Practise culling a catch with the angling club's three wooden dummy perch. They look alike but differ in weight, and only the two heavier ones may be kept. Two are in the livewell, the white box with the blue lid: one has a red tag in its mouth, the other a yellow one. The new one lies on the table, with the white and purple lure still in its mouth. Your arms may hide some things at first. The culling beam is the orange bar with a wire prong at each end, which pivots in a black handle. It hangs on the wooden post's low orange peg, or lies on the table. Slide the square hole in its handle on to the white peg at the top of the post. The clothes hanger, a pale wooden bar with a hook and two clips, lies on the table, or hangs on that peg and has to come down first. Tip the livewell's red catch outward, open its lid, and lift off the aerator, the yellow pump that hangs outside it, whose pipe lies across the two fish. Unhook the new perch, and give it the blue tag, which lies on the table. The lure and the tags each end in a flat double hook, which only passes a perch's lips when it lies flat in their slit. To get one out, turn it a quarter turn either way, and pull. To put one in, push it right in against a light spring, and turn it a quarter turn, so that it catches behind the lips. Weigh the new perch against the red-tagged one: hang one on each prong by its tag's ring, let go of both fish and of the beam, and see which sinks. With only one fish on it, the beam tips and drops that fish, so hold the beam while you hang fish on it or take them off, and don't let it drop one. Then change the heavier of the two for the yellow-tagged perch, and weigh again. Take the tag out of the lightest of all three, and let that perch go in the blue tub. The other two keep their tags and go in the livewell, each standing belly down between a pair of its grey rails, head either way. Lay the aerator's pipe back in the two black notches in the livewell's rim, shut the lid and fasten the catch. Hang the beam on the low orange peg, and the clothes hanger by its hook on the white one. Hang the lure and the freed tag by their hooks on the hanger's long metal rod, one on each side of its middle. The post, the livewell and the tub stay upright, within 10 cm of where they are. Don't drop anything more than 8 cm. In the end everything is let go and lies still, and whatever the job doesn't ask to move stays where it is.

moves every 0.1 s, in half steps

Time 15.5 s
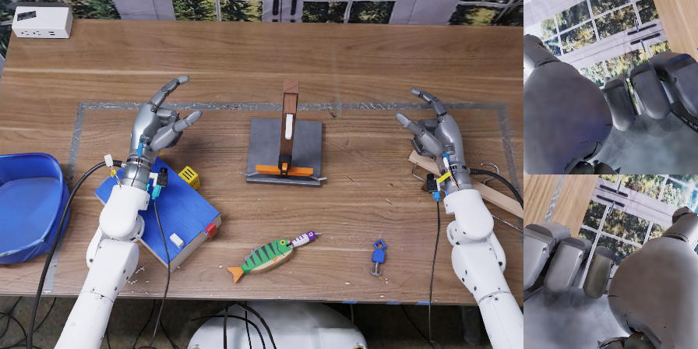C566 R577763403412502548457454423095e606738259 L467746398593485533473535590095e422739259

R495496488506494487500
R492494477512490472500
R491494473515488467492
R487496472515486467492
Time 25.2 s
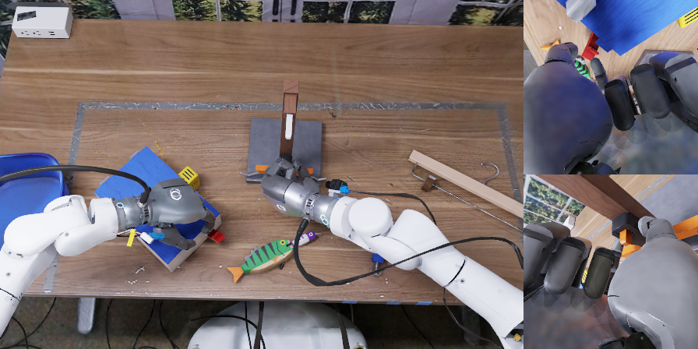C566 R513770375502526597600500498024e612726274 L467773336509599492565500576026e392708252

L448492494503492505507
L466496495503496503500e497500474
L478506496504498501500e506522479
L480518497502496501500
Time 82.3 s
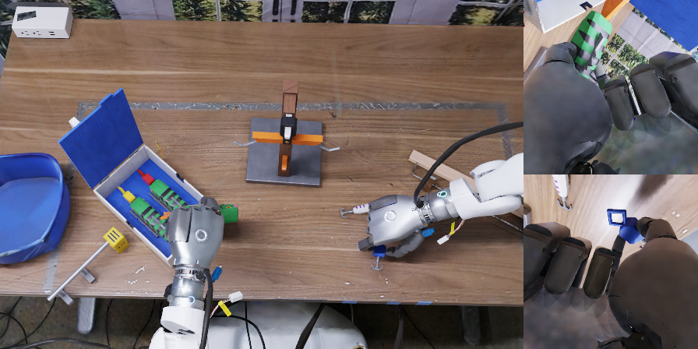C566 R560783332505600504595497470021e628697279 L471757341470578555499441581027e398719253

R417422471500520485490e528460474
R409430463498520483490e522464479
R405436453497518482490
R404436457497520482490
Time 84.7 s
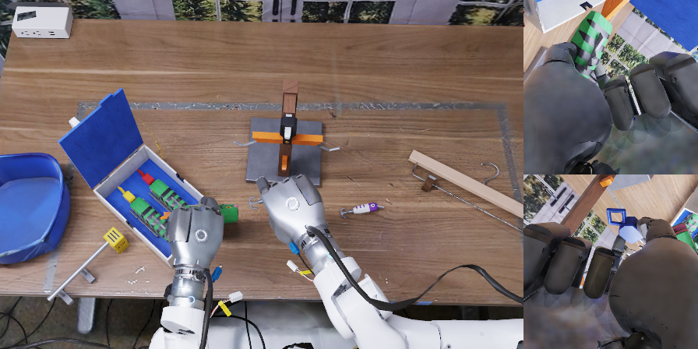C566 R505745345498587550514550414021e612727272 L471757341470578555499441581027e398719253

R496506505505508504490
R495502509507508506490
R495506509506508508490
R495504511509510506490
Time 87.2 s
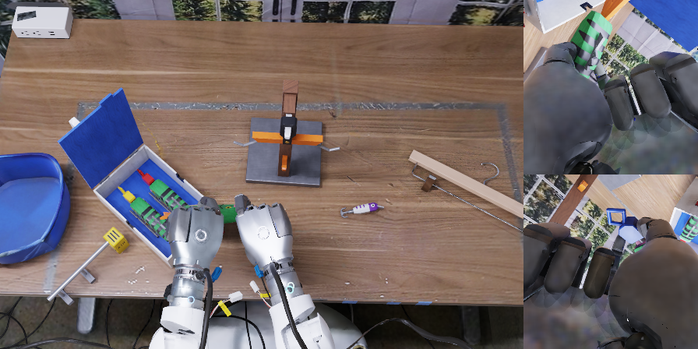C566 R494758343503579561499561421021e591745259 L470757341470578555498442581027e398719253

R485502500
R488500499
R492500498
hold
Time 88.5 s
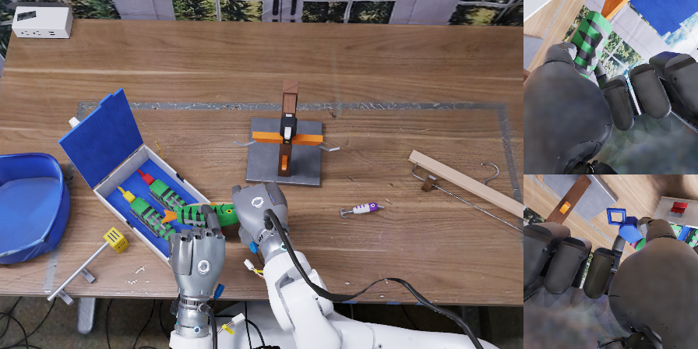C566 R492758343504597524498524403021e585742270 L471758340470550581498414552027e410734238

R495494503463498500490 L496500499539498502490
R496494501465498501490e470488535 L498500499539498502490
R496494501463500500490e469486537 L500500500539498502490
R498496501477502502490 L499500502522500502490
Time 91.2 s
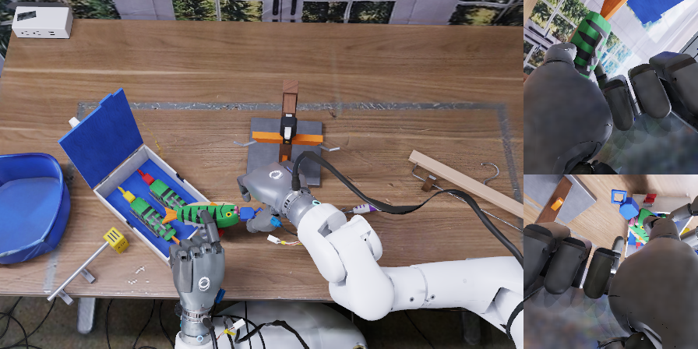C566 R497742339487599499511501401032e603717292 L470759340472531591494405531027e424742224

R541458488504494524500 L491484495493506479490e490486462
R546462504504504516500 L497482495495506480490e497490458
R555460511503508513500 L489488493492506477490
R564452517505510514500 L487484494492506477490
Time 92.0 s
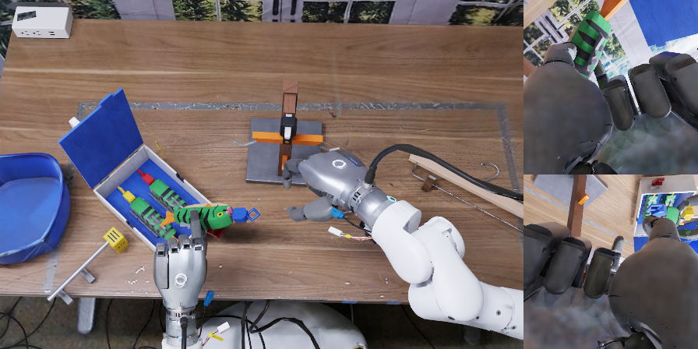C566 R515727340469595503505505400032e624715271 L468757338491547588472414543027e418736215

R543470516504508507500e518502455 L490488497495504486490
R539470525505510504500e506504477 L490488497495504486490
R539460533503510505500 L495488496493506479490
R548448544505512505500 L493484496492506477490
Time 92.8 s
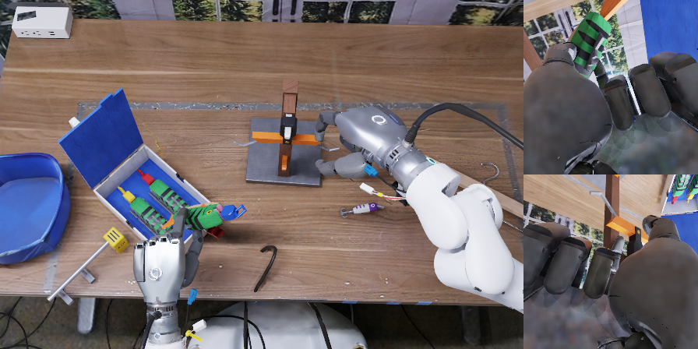C566 R526712355468594512494511401032e625711273 L466755338514557581455430556027e413729208

R493496542507504496500 L492488506495502480490
R484524552505504495500 L497490512492506469490
R489522539 L496488522493506465490
R498508514 L498488529495506464490e521512491
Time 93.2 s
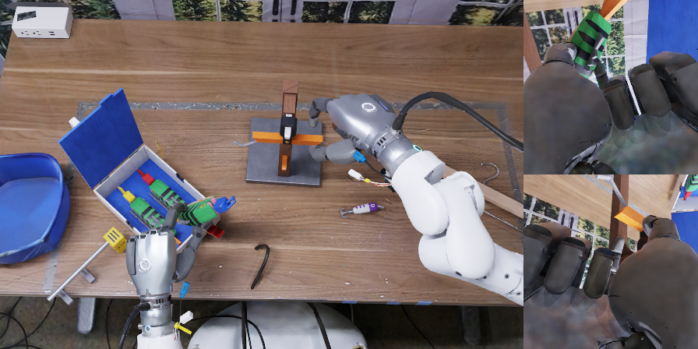C566 R523715362470594515493514401032e622710278 L466754340530557577444445562027e413729207

R503496505 L504492545500502463490e541534501
R503496505 L504502555500498463490
R503496505 L511508567502498461490
R503496505 L520508572504498462490
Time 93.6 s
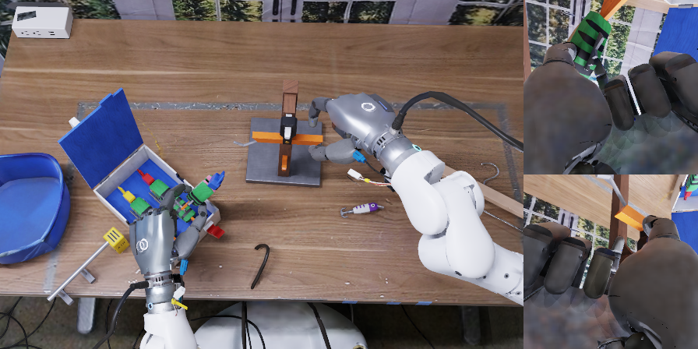C566 R523714362470594515493514401032e622710278 L468755352544546577431463562027e422737211

R505496505 L519508567503496466490e567550543
R505498505 L517506559502496469490e565540534
R505498504 L512506547501498473490
R503498503 L514504533500498484490
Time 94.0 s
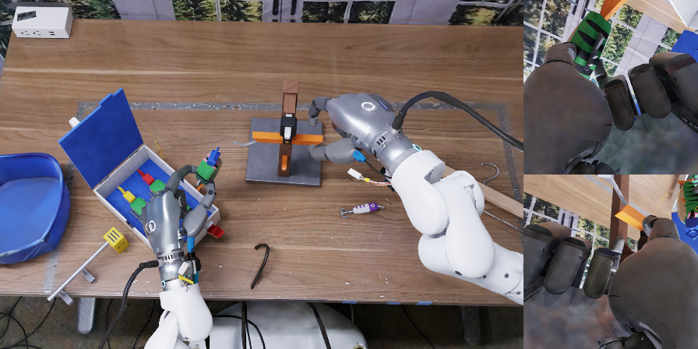C566 R523714362470594515493514401032e622710278 L472756362551536578424477561027e432744218

R503498503 L521500520501498490490
R503498503 L523500515500500492490e538514506
R505498504 L518500511502500492490e536512504
R505498504 L512500509502498494490
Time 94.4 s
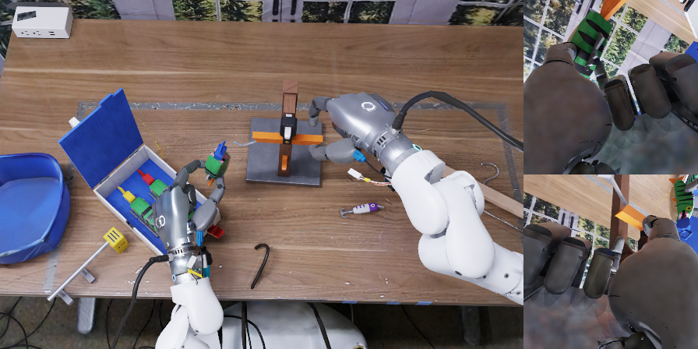C566 R523714362470594516492514401032e622710278 L476757365553533578423482561027e438746220

R503498503 L509500511501498496490
L514496510502500494490
L514496508502500494490
R501498502 L511498507e527506501
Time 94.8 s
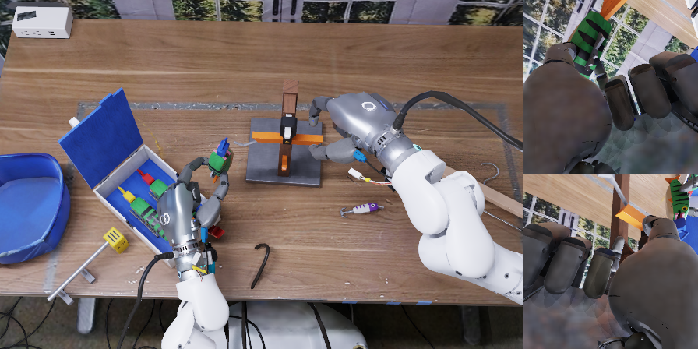C566 R524714362470594516492514401032e622710278 L478757366554531578422483560027e441747222

R501498502 L507498504e521504498
hold
L496500501
hold
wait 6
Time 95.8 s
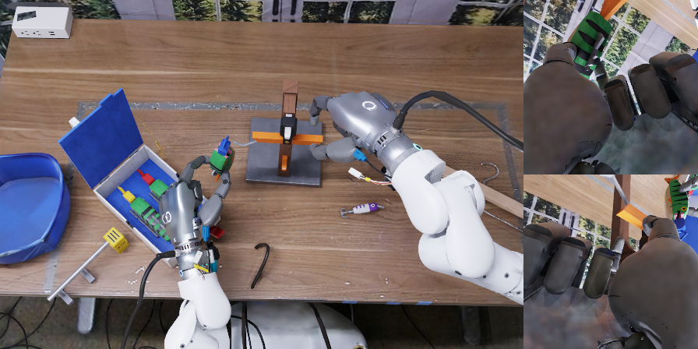C566 R524714363470594516492514401032e622711278 L479757367554530579422484560027e443748222

R496514505498498501500
R494524509497496503500
R494530509497496503500
R496524505
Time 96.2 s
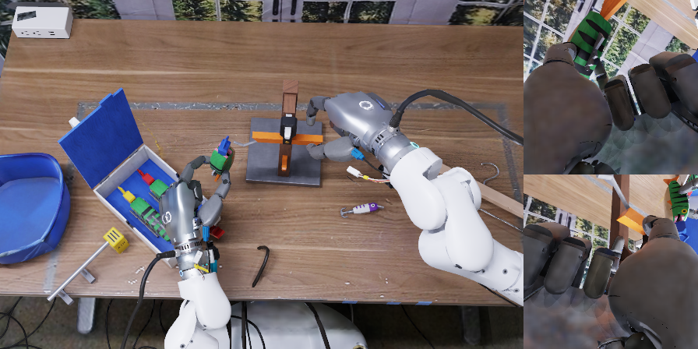C566 R523718364469594515494513401032e622712277 L479757367554530579422484560027e443748222

R495520503
R494518500
R494518500
R494518500
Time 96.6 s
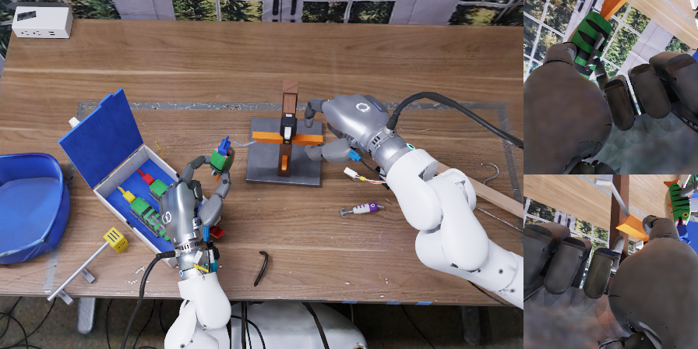C566 R522721365468594514494513401032e621713276 L479757367554530579422484560027e443748222

R494516498
R494512498
R496510499
R498506499498498499469
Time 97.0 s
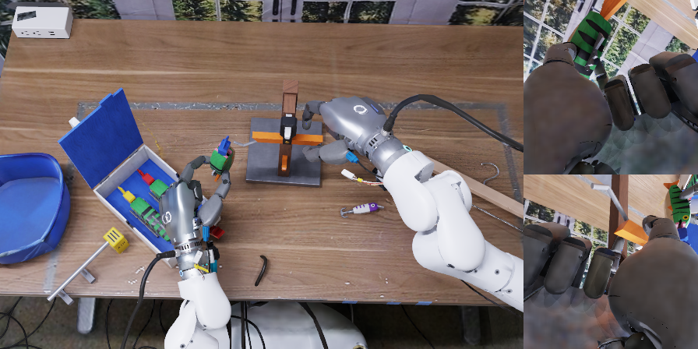C566 R521722365468594514494513401021e621714276 L479757367554530579422484560027e443748222

R499504498498498499469
R499502498500500500492
R499502498500500500492
R499502498500500500492
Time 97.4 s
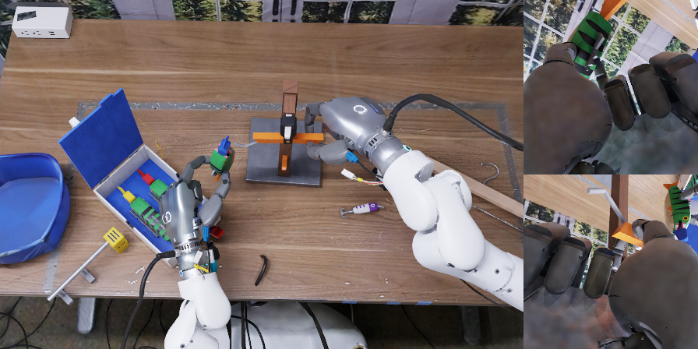C566 R521723365468594514494513401010e621714276 L478757367554530579422484560027e443748221

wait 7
L505500495498500501490
L508498492495500503490
L516496494
L521494499
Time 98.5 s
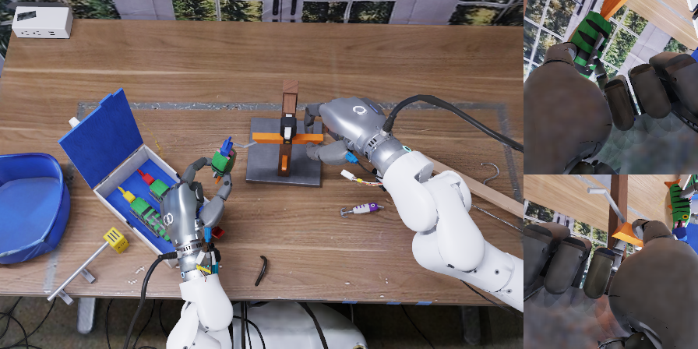C566 R521723365468594514494513401010e621714276 L480757366553533578422484560027e443748220

L521498499
L517498498
L515504498
L517508498e519502497
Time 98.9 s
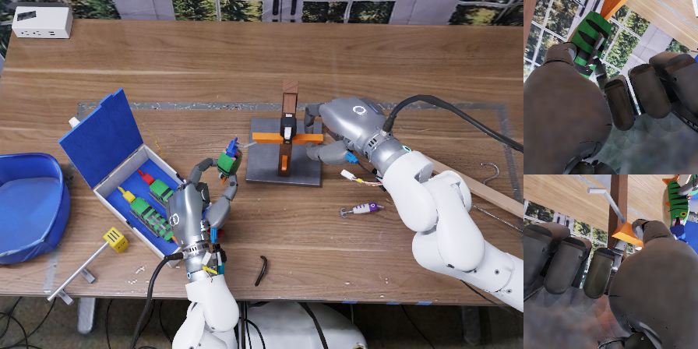C566 R521723365468594514494513401010e621714276 L483757366553533578422484560027e445748221

L516508500e523502498
L514508502
L512510501499500498490
L515506500500500494490
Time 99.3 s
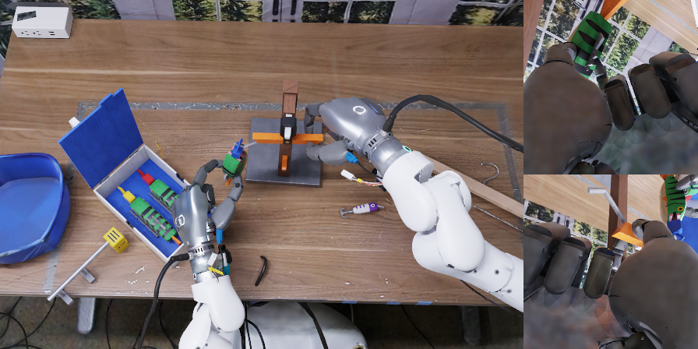C566 R521723365468594514494513401010e621714276 L485759366553532578421485560027e448748220

L517506498500502492490
L513504499
L513504499500500494490
L515504500498500491490
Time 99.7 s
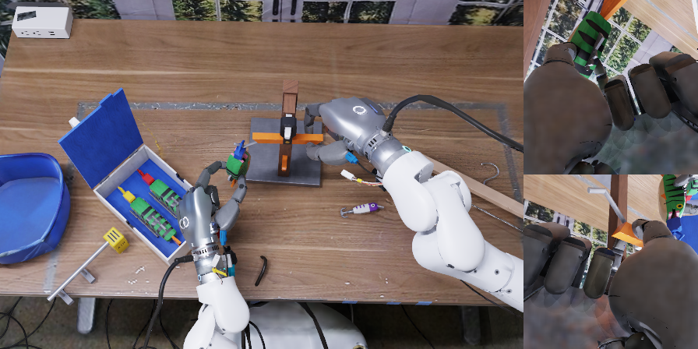C566 R521723365468594514494513401010e621714276 L487760365555530578421489560027e450748221

L515504500498502493490
L508500500e513500497
L504498501e513500497
hold
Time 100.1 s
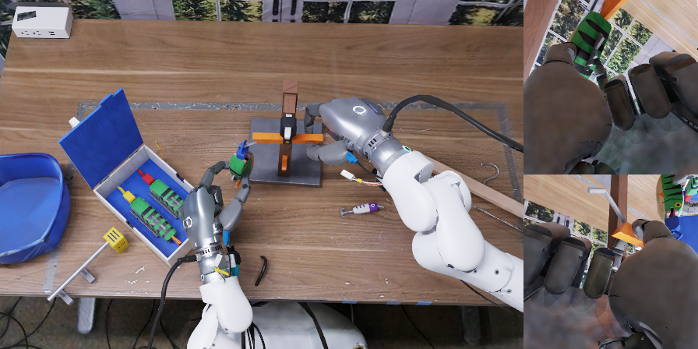C566 R521723365468594514494513401010e621714276 L488760365556529578421491561027e452748220

hold
hold
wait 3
L502502501500500500534
L502500501500500500534
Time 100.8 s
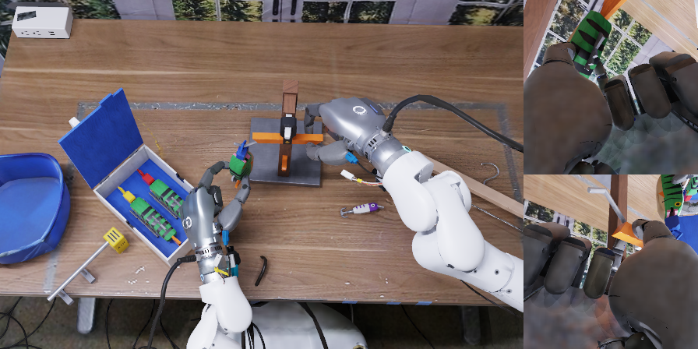C566 R521723365468594514494513401010e621714276 L488760365556530577421491561041e452748220

L500500500500500500527
L500500500500500500505
hold
hold
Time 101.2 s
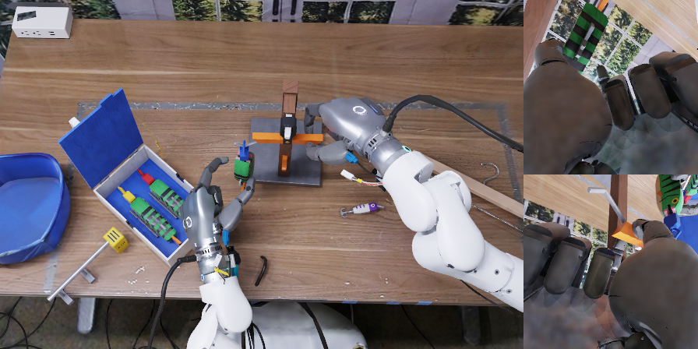C566 R521723365468594514494513401010e621714276 L488760365556529577421491561056e452748219

hold
L486494482
L473486463
L463484453
L463484453499502502500
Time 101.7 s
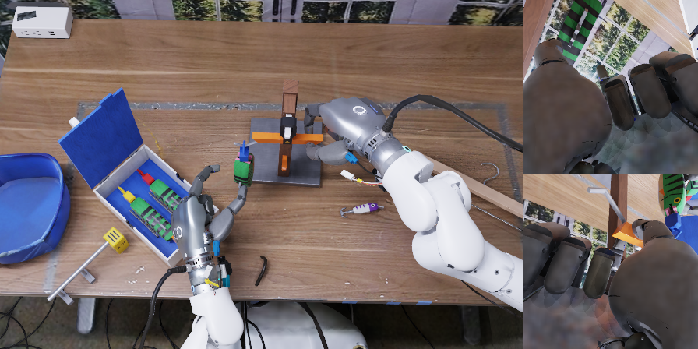C566 R521723365468594514494513401010e621714276 L483757359556530577421490561056e448746214

L463492469500512515500
L462500486499520527500
L463504500497522532496
L470506504497524532500
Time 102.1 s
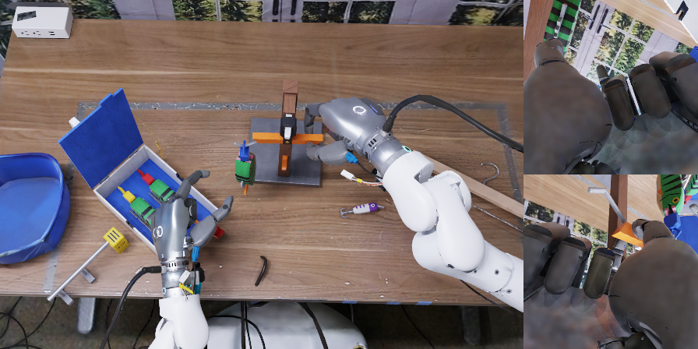C566 R521723365468594514494513401010e621714276 L477758356560541568434479572055e435742211

L473506507500524531500
L470506511500524531500
L470508511497524532495
L468508510497522532495
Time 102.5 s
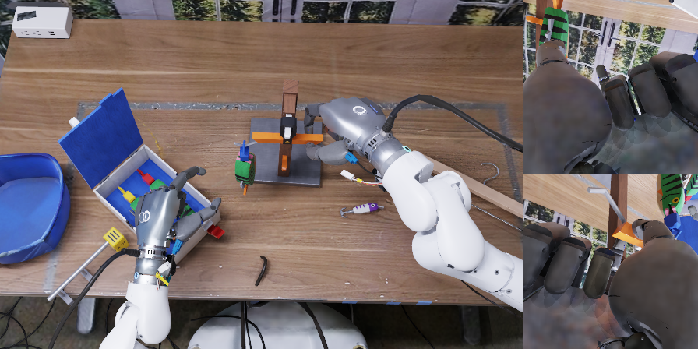C566 R521723365468594514494513401010e621714276 L473760357561556557454467582050e420737215

L470508511497522532500
L470510511497524532500
L470508512500524531495
L470508512500522531495
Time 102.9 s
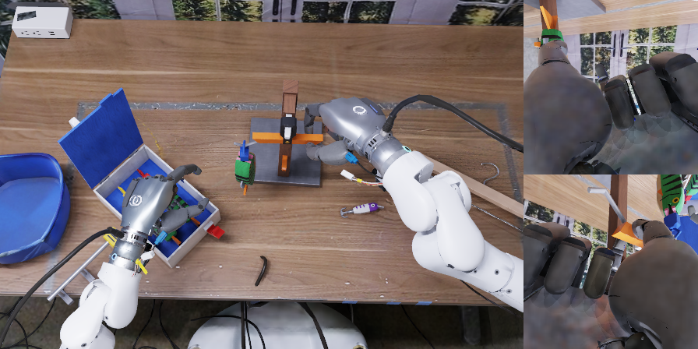C566 R521723365468594514494513401010e621714276 L468762358556569546477460589045e408730222

L470508512497522532500
L472508511497524532500
L470506512497524532495
L470508512497524532495
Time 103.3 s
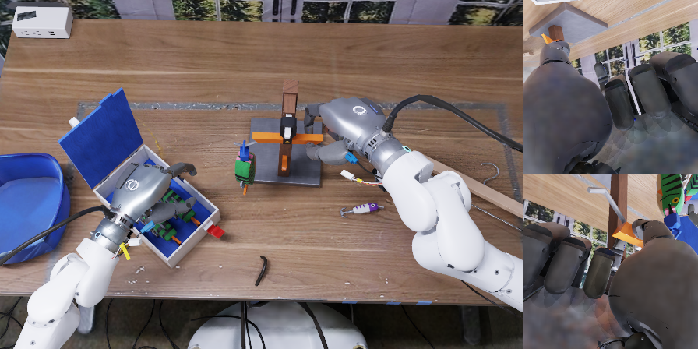C566 R521723365468594514494513401010e621714276 L464764360546582535502460592040e400723231

L470508512499524533500
L472510513499524533500
L474512512497522532500
L472510511498522531500
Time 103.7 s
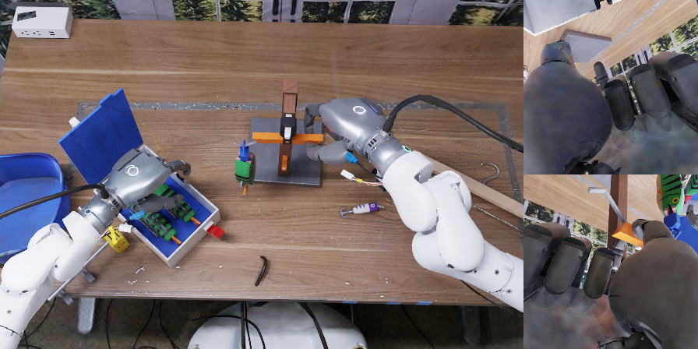C566 R521723365468594514494513401010e621714276 L459765361532591527526464590039e394715241

L475510510498524531500
L472510511497524532500
L474508513497524532500
L474508513498524531500
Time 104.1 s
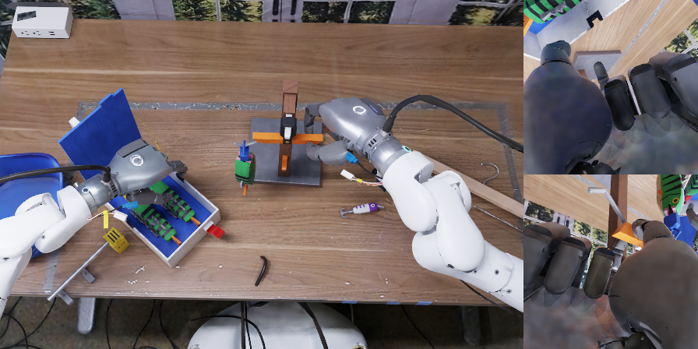C566 R521723365468594514494513401010e621714276 L454767363515597521549474583039e393710252

L474510512498522531500
L472512511497522532500
L481518509498516522500
L492520508499508510500
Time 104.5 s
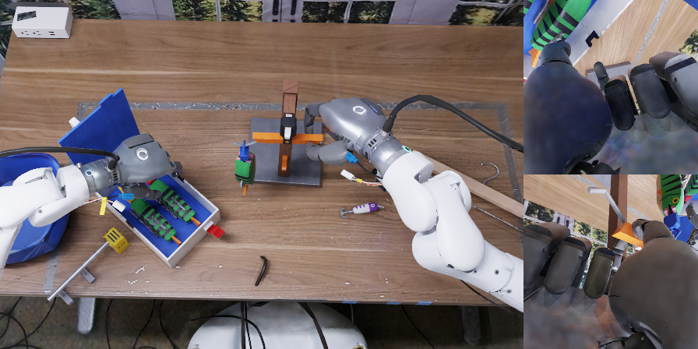C566 R521723365468594514494513401010e621714276 L450770365500598519563485576039e394708261

L496526501498504506500
L498522501
L497516503499504502500
L498516501499504504500
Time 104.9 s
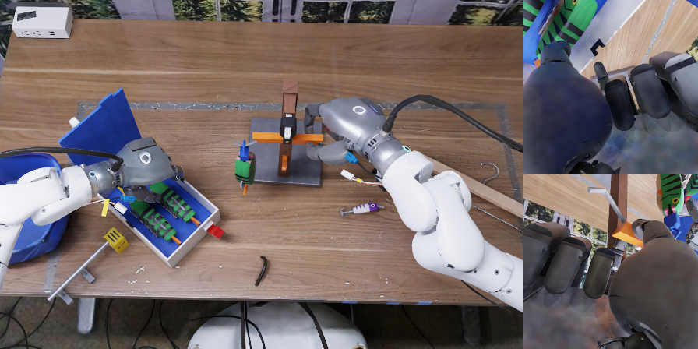C566 R521723365468594514494513401010e621714276 L449774365498598519566487574039e395709263

L498514501
L498516501499502504500
L498514501
L499506502
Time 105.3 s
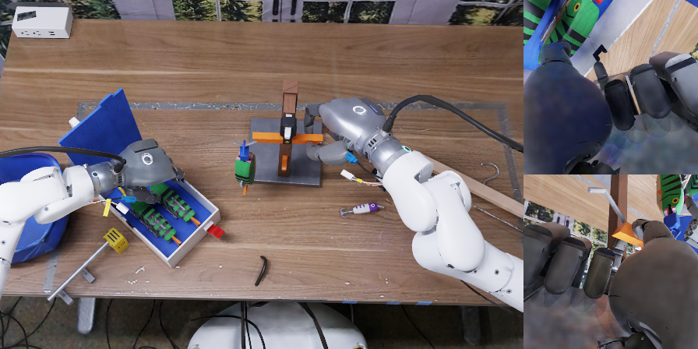C566 R521723365468594514494513401010e621714276 L449777365496598518567489574039e396710264

L500500500
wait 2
L500518500
L500534500
L501540498
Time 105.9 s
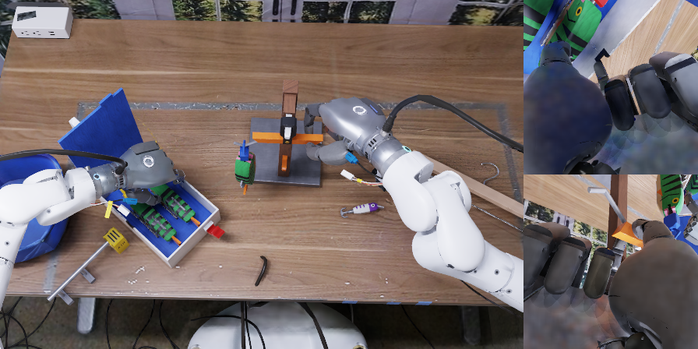C566 R521723365468594514494513401010e621714276 L449780365496598519567489573039e397711265

L501532498
L501526498
L499522498
L499520498
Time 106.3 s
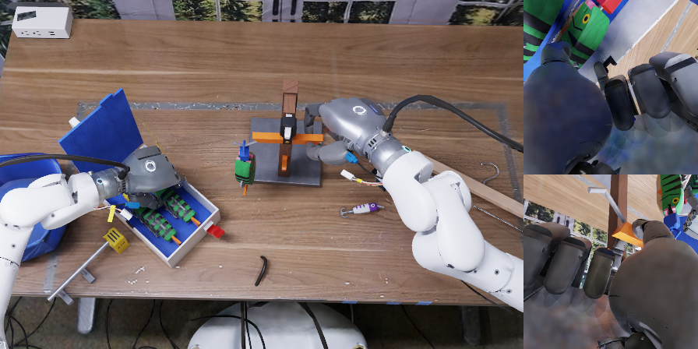C566 R521723365468594514494513401010e621714276 L449785365496598519567489573039e398713265

L500518500
L500518500
L500514500
L499516498
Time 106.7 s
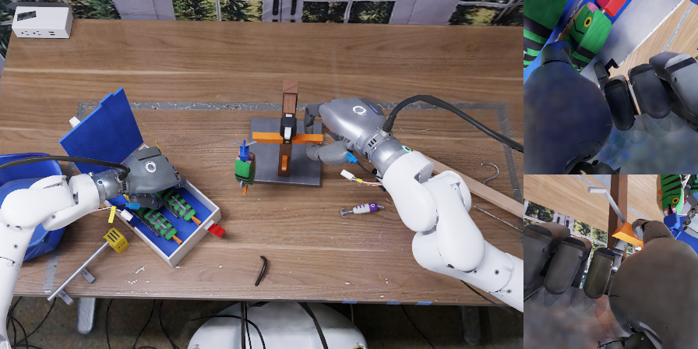C566 R521723365468594514494513401010e621714276 L449786365497598519567488573039e398713265

L499518496
L499516496497500503462
L497516495497500503462
L497512495498500501476
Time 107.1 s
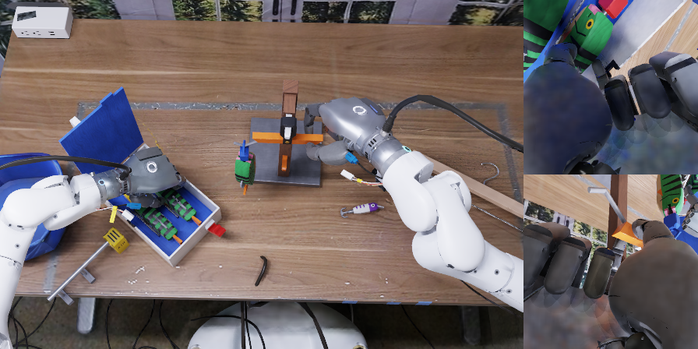C566 R521723365468594514494513401010e621714276 L449787366496598519567488573026e399713265

L497512495499500502476
L497512495499500502476
L497512495
L497512495
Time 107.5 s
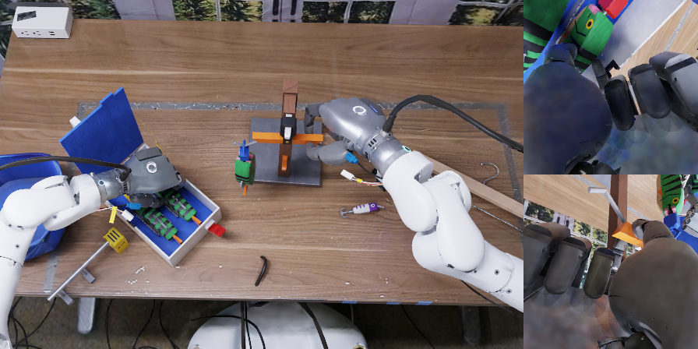C566 R521723365468594514494513401010e621714276 L449787366496598519567488573026e398713265

L497512495
L497512495
L497512495
L497512495
L497512495
L497512495
L497512495
L497512495
L497512495
L497512495
L497512495
L497480495
L497448495
L499420498
L501412504
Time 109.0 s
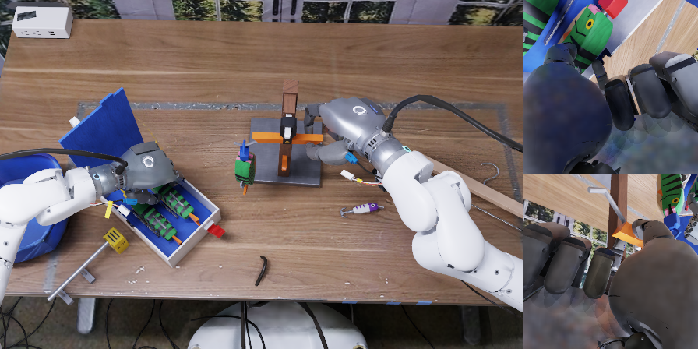C566 R521723365468594514494513401010e621714276 L449777364495598518567490574026e396710265

L522408489491500502490
L539404478481500503490
L557394474476502504490
L558400470474502505490
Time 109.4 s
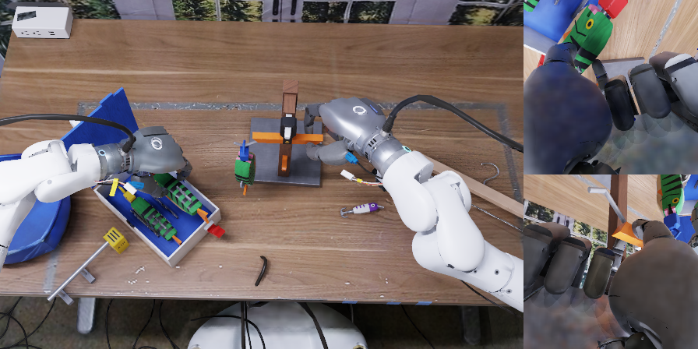C566 R521723365468594514494513401010e621714276 L456758359493600502566503575026e394704268

L563402467472502505490
L561402467471500507490
L565402466474500505490
L566402464474502505490
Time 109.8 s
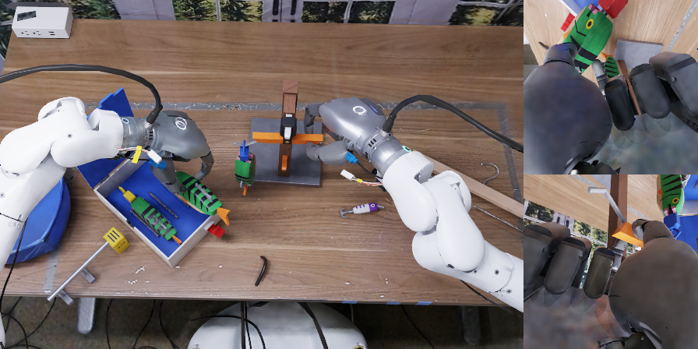C566 R521723365468594514494513401010e621714276 L468739352489597480565522573026e397699277

L571408461478504506490
L575410460481508507490
L571440459497516512490e514452547
L568468463510522515490e507450535
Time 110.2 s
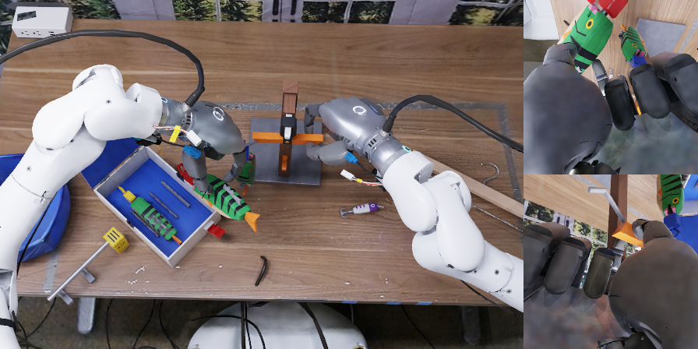C566 R521723365468594514494513401010e621714276 L482725344481595474568532566026e401693287

L548488468511518513490
L545504471515520512490
L545512473523522515490
L548520468527528514490e503474513
